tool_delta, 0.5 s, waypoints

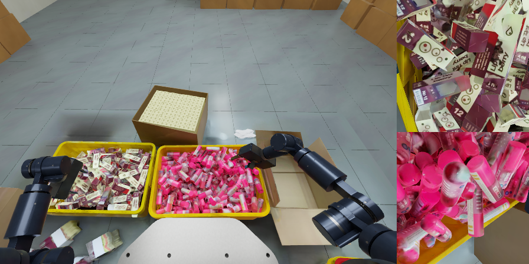R 221 816 431, -50 85 19, -82 -53 21, 92. L -568 800 316, -12 97 23, 18 -21 96, 92. Base. Camera 1122, 0 79 62, 100 0 0

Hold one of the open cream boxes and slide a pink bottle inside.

R500500500 L517428561518475408499 B500500500
